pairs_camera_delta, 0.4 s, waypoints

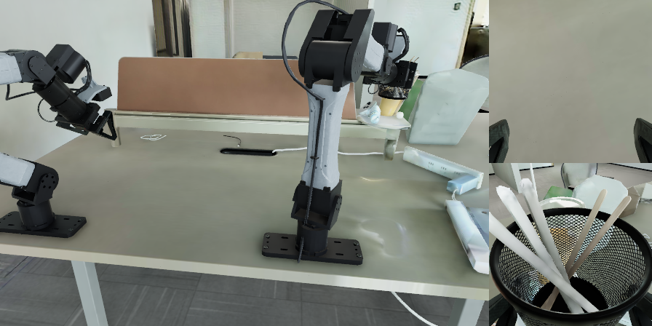R 425 -244 973, 60 -7 80, 78 24 -57, 83. L -385 -80 903, 26 51 82, 90 17 -40, 98. Camera 454, 0 -92 -40

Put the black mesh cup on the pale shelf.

R: position x=+45 y=+10 z=+41 rotation rx=-0.3 ry=-3.4 rz=-0.7 grip=-5 | L: position x=+0 y=+0 z=+0 rotation rx=+0.1 ry=+0.0 rz=+0.0 grip=+1
